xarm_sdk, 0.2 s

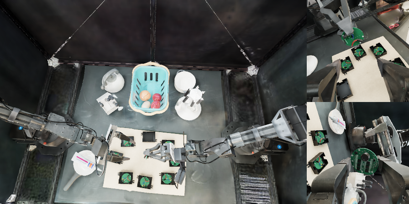R -94 -2 213, -13 96 -25, 13 27 95, 40. L -82 68 214, -20 -92 -32, -93 29 -23, 57. Camera -149 -20 959, 34 1 -94, 4 -100 1
right.set_servo_cartesian([-93.8, -1.9, 213.3, 104.9, -9.3, -174.9])
right.set_gripper_position(544)
left.set_servo_cartesian([-81.6, 67.8, 213.9, -144.3, -66.5, -140.6])
left.set_gripper_position(770)

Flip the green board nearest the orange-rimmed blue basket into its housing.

right.set_servo_cartesian([-94.5, -1.0, 210.7, 102.4, -7.1, -175.5])
right.set_gripper_position(392)
left.set_servo_cartesian([-82.4, 57.8, 223.2, -139.0, -68.5, -144.9])
left.set_gripper_position(771)
